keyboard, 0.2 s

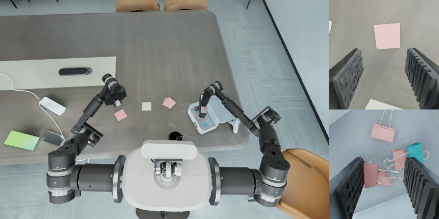R 285 1290 638, 1 100 0, 7 0 100, 35. L -291 1154 633, 0 100 0, -87 0 -50, 40. Camera 1345, 2 89 46, 100 -2 0

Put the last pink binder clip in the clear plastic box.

R> d16 f23 s6 q1 x35 L> x1
